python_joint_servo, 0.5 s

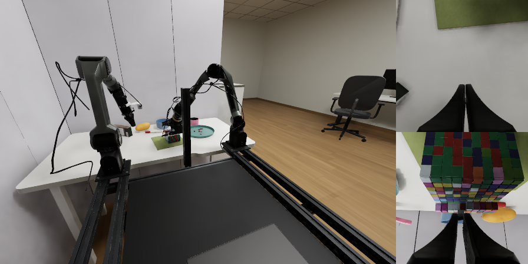R joints 66 111 -52 -83 40 -52, 286 -13 92, 72 9 -69, -12 99 0, 6. L joints -3 101 -65 -16 60 90, 314 219 135, -1 -26 -97, -100 -5 2, 0. Camera -613 165 442, 85 -34 -39, -37 -93 0
right.servo_j([1.149, 1.931, -0.901, -1.454, 0.706, -0.905])
right.gripper.move(0.006)
left.servo_j([-0.061, 1.771, -1.142, -0.285, 1.051, 1.564])
left.gripper.move(0.000)

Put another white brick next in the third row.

right.servo_j([1.142, 1.961, -0.912, -1.466, 0.700, -0.899])
right.gripper.move(0.003)
